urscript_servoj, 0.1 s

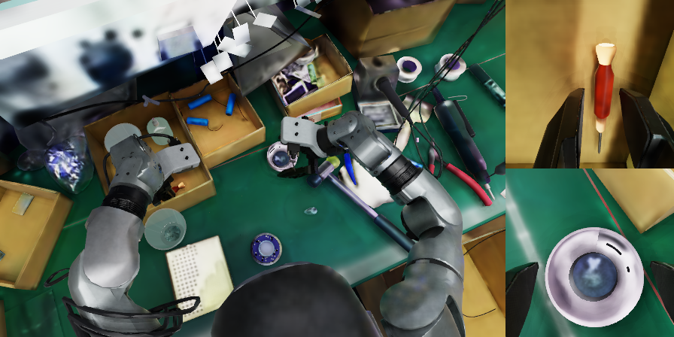R joints -54 -51 27 10 21 35 62, 340 -126 23, 27 63 -73, 91 -40 -2, 82. L joints -109 37 -112 41 -47 36 -68, 347 127 17, -8 -7 -99, -98 -19 9, 26. Camera 107 27 651, 34 -12 -93, -34 -94 0
servoj([-0.9423, -0.8906, 0.4700, 0.1794, 0.3642, 0.6039, 1.0886]) # right
rq_move(0) # right
servoj([-1.9028, 0.6413, -1.9536, 0.7107, -0.8195, 0.6292, -1.1944]) # left
rq_move(175) # left

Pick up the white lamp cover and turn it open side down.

servoj([-0.9226, -0.8843, 0.4726, 0.1807, 0.3610, 0.5864, 1.0759]) # right
rq_move(30) # right
rq_move(173) # left
